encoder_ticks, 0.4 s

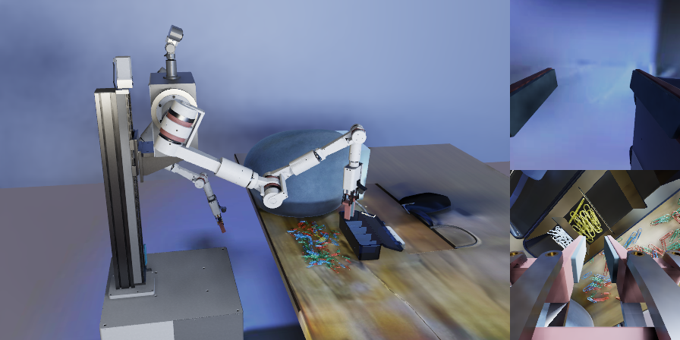R joints 153 -89 -75 -61 -15 123 28, 662 -374 91, -2 1 -100, -70 -71 0, 22. L joints -51 -81 103 -105 8 48 -20, 284 431 -336, 30 0 -95, 1 -100 0, 78. Torso joints 476. Base. Camera 24 -1959 873, 17 92 -34, 98 -18 0
3788,1034,1198,1358,1876,3447,2372,22,1470,1128,3215,858,2135,2590,1821,78,476,0,0,2048

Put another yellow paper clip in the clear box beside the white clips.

3762,1037,1198,1301,1881,3488,2360,25,1470,1128,3215,858,2135,2590,1821,78,476,0,0,2048
